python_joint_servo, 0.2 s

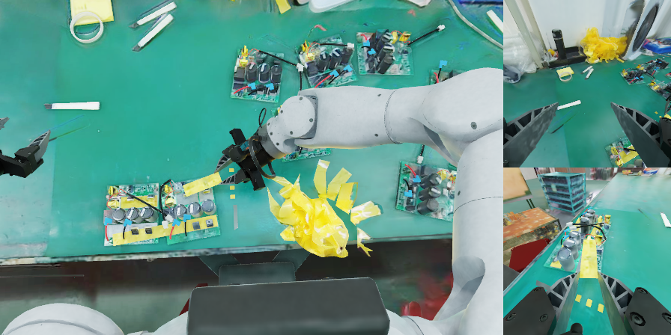R joints -17 -70 -40 -74 56 -17 31, 301 78 67, -26 74 -62, 95 32 -1, 26. L joints 138 -44 -135 -111 -40 28 -36, 359 411 254, 78 -28 -56, -34 -94 0, 83. Camera 95 19 898, 26 -1 -97, -5 -100 0
right.servo_j([-0.301, -1.217, -0.693, -1.286, 0.980, -0.295, 0.548])
right.gripper.move(0.026)
left.servo_j([2.409, -0.768, -2.349, -1.944, -0.702, 0.484, -0.632])
left.gripper.move(0.083)

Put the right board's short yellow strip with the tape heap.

right.servo_j([-0.291, -1.210, -0.688, -1.292, 0.982, -0.296, 0.547])
right.gripper.move(0.020)
